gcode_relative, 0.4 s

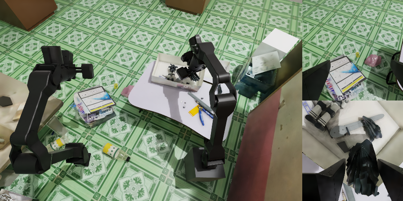R 460 -252 120, 27 -2 -96, 46 -88 14, 41. L 350 311 277, 77 1 -64, 1 -100 0, 86. Camera -145 -40 837, 51 2 -86, 2 -100 -1

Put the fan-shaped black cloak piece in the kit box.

T1 G91 G1 X38.5 Y24.7 Z-56.7 A4.3 B-1.8 C-15.8 S24.8
